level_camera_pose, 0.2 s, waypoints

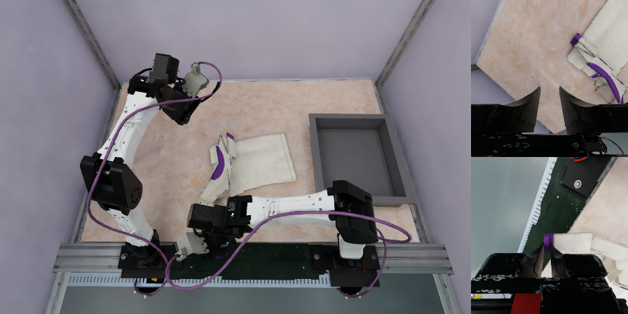R -70 859 171, -36 89 -28, -41 12 90, 11. L -194 736 579, 25 85 46, 71 16 -68, 41. Camera 947, -3 87 50, 100 3 0
R483715293464589472459512590011 L452684395525585546571516432041

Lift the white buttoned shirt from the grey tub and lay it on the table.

R484714292465589471460514590000 L451684393523587544570516430041
